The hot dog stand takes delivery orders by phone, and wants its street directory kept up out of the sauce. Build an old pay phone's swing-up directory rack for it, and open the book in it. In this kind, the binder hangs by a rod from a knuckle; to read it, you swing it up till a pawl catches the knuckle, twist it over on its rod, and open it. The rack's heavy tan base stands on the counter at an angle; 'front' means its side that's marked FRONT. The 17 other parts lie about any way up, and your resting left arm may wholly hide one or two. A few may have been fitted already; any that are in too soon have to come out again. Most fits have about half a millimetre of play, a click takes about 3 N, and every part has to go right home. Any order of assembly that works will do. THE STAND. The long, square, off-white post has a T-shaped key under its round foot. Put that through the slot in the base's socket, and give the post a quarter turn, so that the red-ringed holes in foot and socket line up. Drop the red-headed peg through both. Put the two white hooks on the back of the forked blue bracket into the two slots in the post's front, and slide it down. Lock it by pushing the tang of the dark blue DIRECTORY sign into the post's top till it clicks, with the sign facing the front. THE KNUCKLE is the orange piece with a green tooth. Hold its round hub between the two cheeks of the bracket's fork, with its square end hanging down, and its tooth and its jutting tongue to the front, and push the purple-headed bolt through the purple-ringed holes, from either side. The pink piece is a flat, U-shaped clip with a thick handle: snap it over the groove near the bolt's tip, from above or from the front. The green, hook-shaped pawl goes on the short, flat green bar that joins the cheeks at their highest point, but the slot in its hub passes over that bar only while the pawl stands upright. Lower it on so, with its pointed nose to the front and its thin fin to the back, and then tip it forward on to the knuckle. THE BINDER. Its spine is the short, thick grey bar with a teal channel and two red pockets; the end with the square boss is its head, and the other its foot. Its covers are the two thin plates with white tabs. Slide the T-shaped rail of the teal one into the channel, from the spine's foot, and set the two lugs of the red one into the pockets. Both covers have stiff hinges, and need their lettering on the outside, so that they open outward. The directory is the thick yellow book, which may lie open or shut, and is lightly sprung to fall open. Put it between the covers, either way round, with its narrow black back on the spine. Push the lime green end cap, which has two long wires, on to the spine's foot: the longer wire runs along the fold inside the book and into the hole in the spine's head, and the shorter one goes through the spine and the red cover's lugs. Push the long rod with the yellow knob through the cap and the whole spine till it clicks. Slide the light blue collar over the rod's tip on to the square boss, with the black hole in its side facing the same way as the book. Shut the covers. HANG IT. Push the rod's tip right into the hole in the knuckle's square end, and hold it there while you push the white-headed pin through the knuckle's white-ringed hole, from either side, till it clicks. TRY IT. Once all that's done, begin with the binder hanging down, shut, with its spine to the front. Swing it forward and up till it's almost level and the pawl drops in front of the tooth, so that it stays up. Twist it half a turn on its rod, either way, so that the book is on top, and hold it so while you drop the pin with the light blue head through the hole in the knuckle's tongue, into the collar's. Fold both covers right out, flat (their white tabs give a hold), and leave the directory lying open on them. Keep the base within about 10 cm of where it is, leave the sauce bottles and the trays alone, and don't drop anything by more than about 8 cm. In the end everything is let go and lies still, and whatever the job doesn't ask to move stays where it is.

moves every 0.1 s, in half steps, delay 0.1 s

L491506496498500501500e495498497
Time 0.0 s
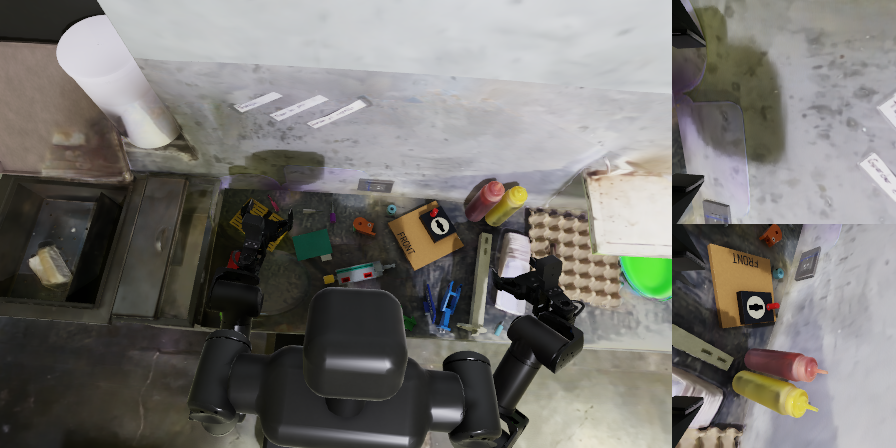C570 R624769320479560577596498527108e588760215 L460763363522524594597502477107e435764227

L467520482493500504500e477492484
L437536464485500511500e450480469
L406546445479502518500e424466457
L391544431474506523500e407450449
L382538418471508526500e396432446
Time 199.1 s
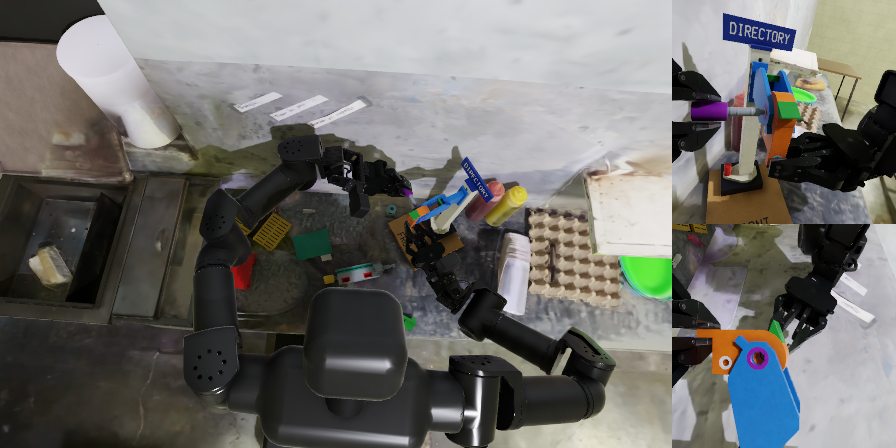C570 R555757345457501590590500543008e632721242 L552743362589545492454586479019e443714315

L506502491
L503500497
hold
hold
L506500493
L507500487
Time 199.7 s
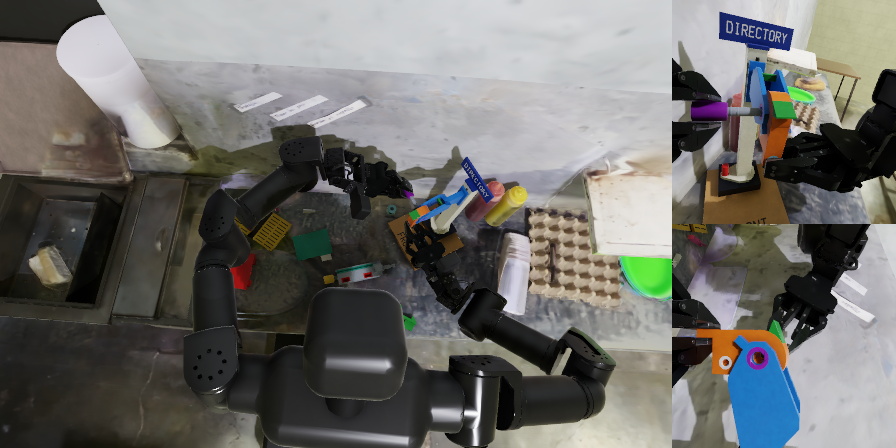C570 R555757345457501590590500543008e632721242 L553743361589546492454586479019e442715315

L507500487
L507502487
L508502485
L510502484
L511502482
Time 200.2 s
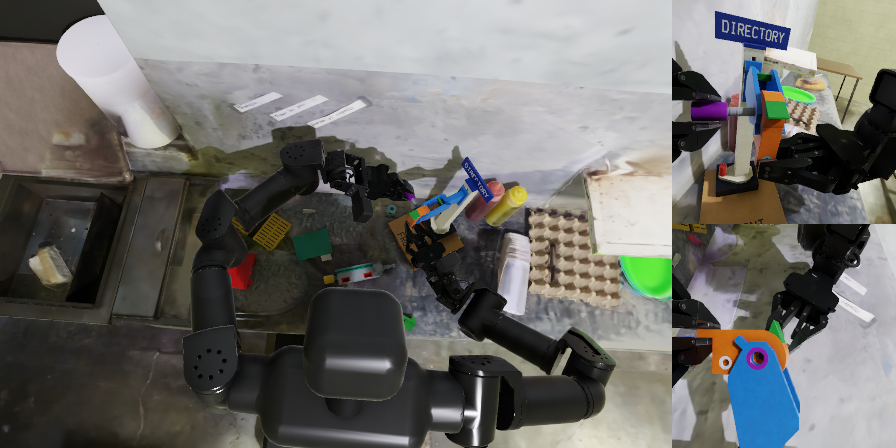C570 R555757345457501590590500543008e632721242 L554743359589546493454586478019e441715315

L510502484
L511502482
L510502484
L510502486
L508502485
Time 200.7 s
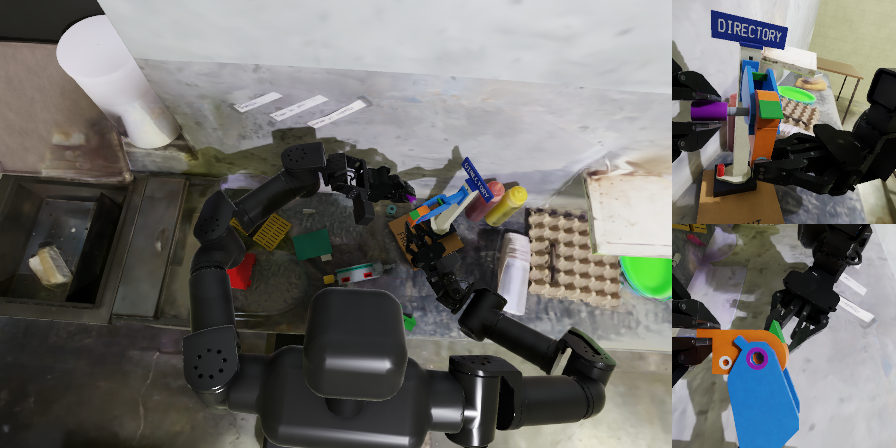C570 R555757345457501590590500543008e632720242 L555743357589546494454586478019e440716315

L507502487
L507502487
L507502489
L507500489
L506500491
L506500491
L506502493
L506500493
L506500493
L505500495
L505500495
L505500495
L505500495
L505500495
L505500495
L505500495
L499500506502500500490
L494500517
L490500524
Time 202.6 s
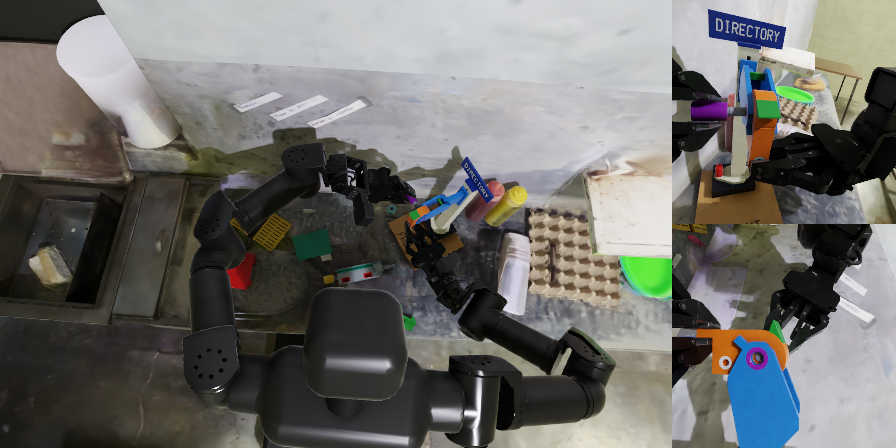C570 R555757345457501590590500543008e632720242 L555743357589545493454586479019e440716315

L488500532
L485500536501494502490
L486500532501492502490
L487500528501494502490
L486500532
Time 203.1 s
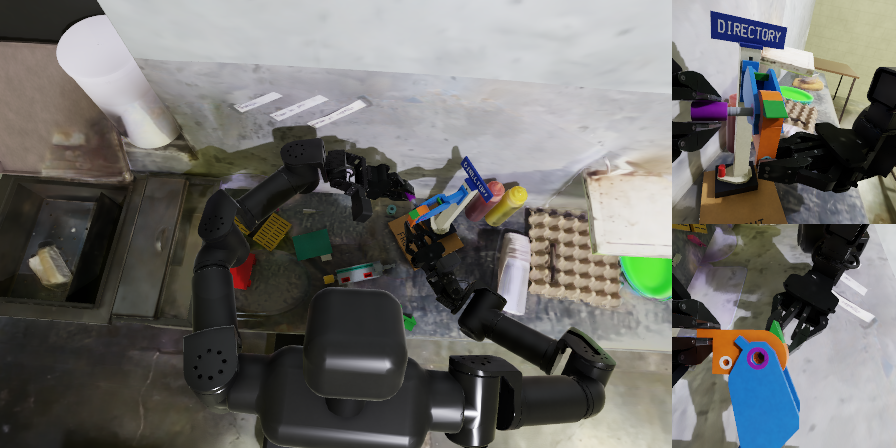C570 R555757345457501590590500543008e632721242 L554743359589545492454586480019e442715315

L486500534
L487500528
L487500528500494502490
L487500528500494502490
L490500522501494502490
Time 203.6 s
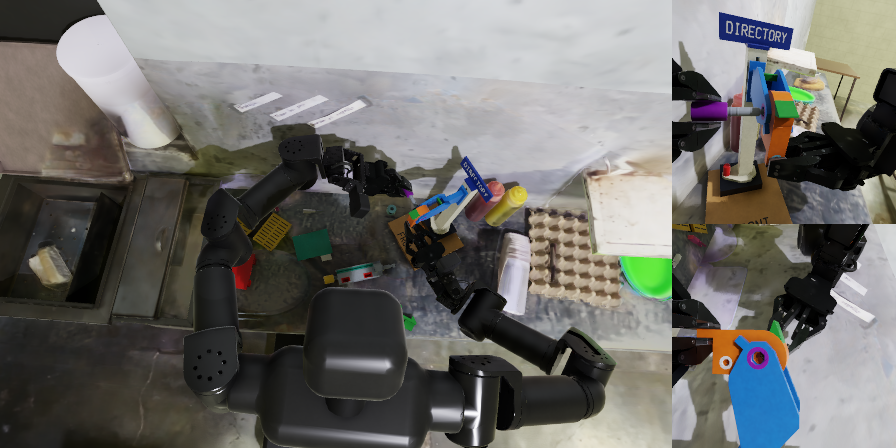C570 R555757345457501590590500543008e632721242 L552743362589545492454586479019e444714316

L494500515
L495498513
L493498513
L493500511
L496498507
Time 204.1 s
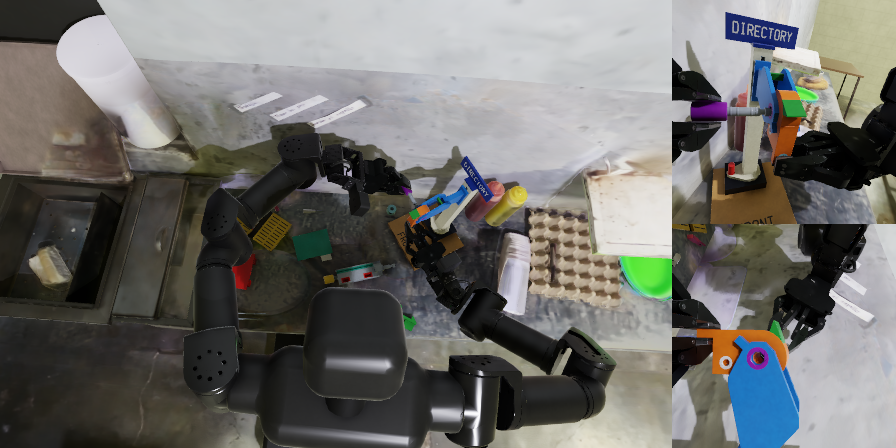C570 R555757345457501591591500543008e632720242 L552744363588546493453586479019e444714316

L496498507
L497496505
L497496503
hold
hold
hold
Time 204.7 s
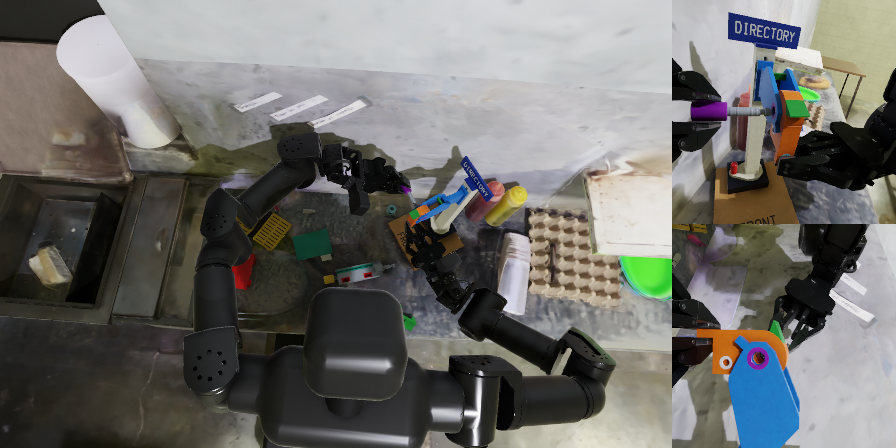C570 R555757345457501590591500543008e632720242 L552743364588547494453586479019e443714316

hold
L498498500
L497496497500496500490
L500498492
L504500484
L506504485
L502504492
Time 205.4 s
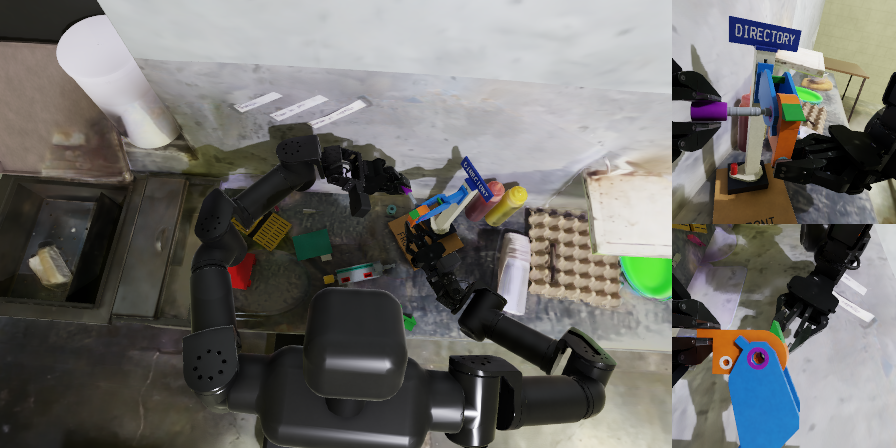C570 R555757345457501590590500543008e632720242 L552743363588547496454586478019e441714315

L501502494
hold
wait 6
L499500504
L496500509
L495500513
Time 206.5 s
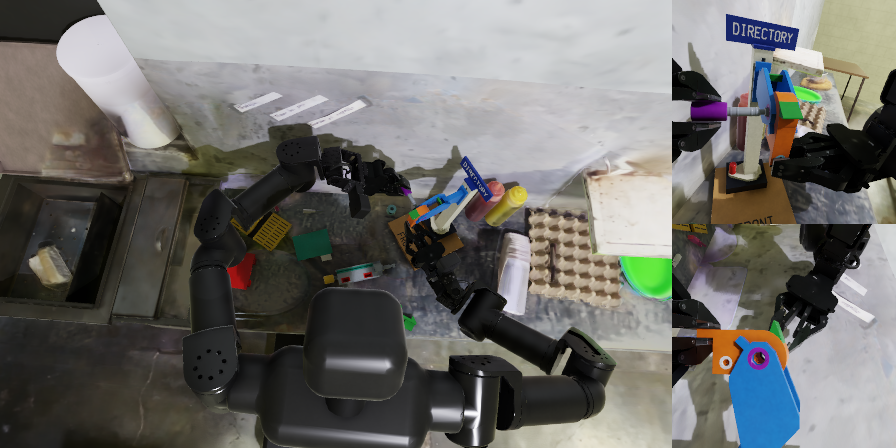C570 R555757345457501590590500543008e632721242 L551743363588547496454586478019e440714315

L500498508
L508496502
L511496497
L512496495
L512496495
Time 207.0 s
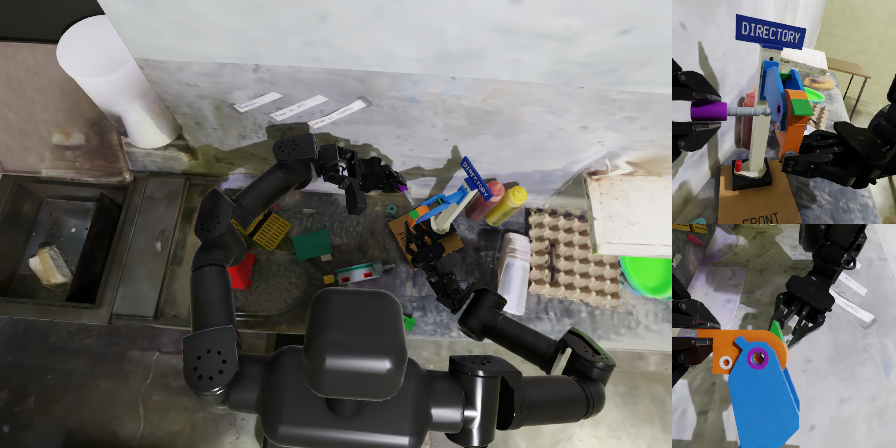C570 R555757345457501590590500543008e632721242 L549744365588547496454586478019e441714315

L512496495
L507496496
hold
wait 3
L504502501
L508504500
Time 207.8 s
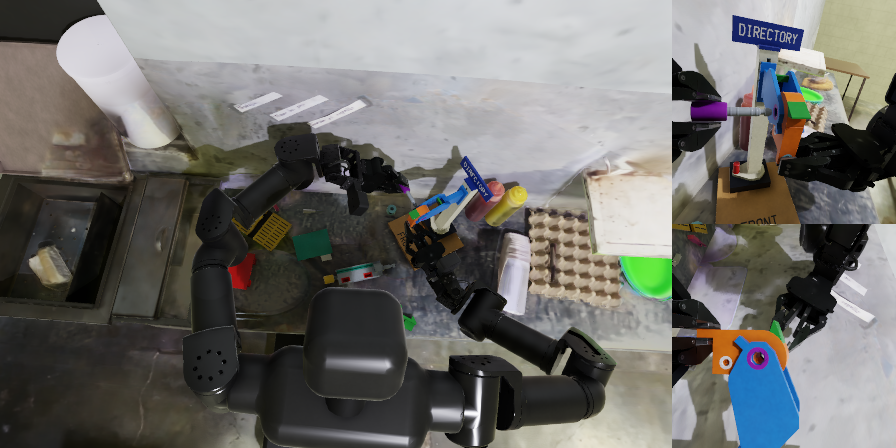C570 R555757345457501590590500543008e632721242 L551743364588547496454586478019e441714315

L507504496
L506504491
L505504489
L501506488
L499504487
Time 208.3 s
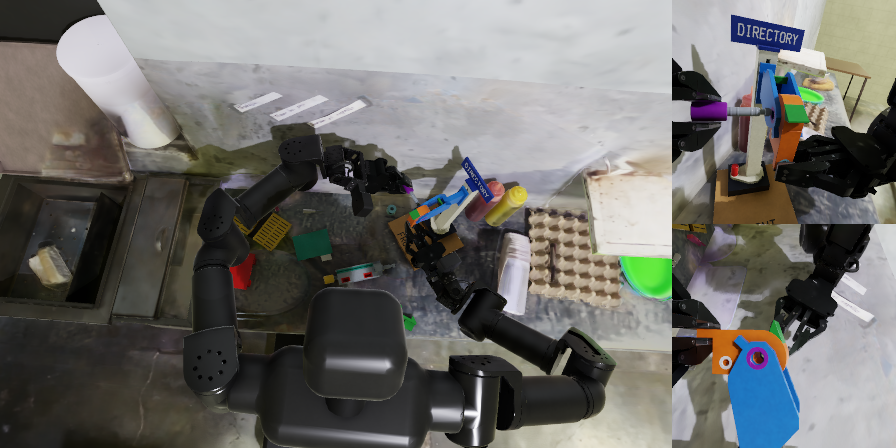C570 R555757345458501591591500542008e632721242 L553743364588547497454586478019e442714315

L498504489
L498504489
L498506489
L498506491
L498504491
